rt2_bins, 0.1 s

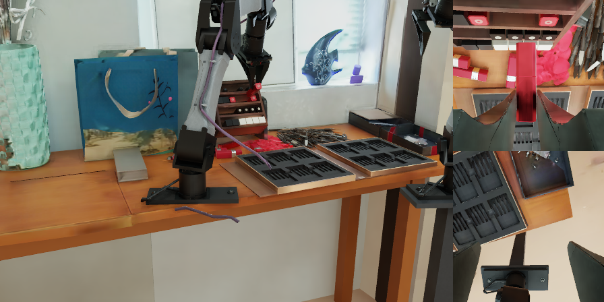R 273 -354 304, 48 0 -87, -2 -100 -1, 87. L 387 134 197, 34 8 -94, 37 -93 5, 18. Camera -1015 268 444, 95 -3 -31, -4 -100 0

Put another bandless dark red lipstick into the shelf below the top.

0 128 128 128 128 128 128 0 130 127 128 127 126 127 242
